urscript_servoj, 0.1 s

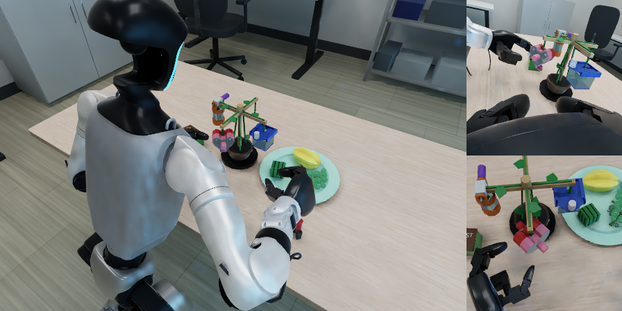R joints 23 -64 -4 -29 30 -7 -22, 214 -167 165, 26 94 -23, 95 -21 23, 29, tips -34 66 133, -35 101 126, -59 42 53. L joints 8 11 -29 -29 -6 14 60, 223 83 121, 77 -64 1, 64 77 0, 61, tips 29 48 119, 30 118 123, 54 44 49. Camera -220 -413 694, 55 48 -68, 66 -75 0
servoj([0.3950, -1.1147, -0.0635, -0.5129, 0.5241, -0.1259, -0.3880]) # right
rq_move(178) # right
set_thumb([-0.034, 0.066, 0.133]) # right
set_index([-0.035, 0.101, 0.126]) # right
set_middle([-0.059, 0.042, 0.053]) # right
servoj([0.1332, 0.1880, -0.5009, -0.5014, -0.1121, 0.2360, 1.0473]) # left
rq_move(91) # left
set_thumb([0.029, 0.048, 0.119]) # left
set_index([0.030, 0.118, 0.123]) # left
set_middle([0.054, 0.044, 0.049]) # left

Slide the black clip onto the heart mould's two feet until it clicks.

servoj([0.3983, -1.2208, -0.1651, -0.3327, 0.4887, -0.1796, -0.2665]) # right
rq_move(161) # right
rq_move(77) # left
